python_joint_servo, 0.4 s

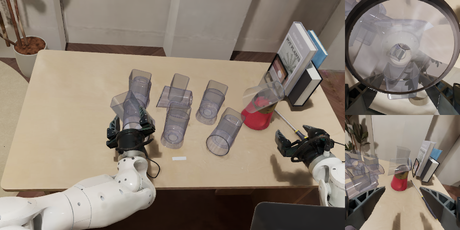R joints -97 -69 98 -114 6 37 15, 521 -264 168, 92 12 -37, 20 -96 18, 85. L joints 51 -42 -7 -95 103 52 -47, 547 231 138, 98 18 -2, -16 83 -53, 70. Camera -27 188 851, 63 -10 -77, 2 -99 14
right.servo_j([-1.693, -1.212, 1.705, -1.991, 0.104, 0.642, 0.262])
right.gripper.move(0.085)
left.servo_j([0.890, -0.733, -0.129, -1.662, 1.801, 0.914, -0.815])
left.gripper.move(0.070)

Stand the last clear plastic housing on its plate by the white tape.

left.servo_j([0.946, -0.764, -0.147, -1.619, 2.102, 0.748, -0.890])
left.gripper.move(0.029)
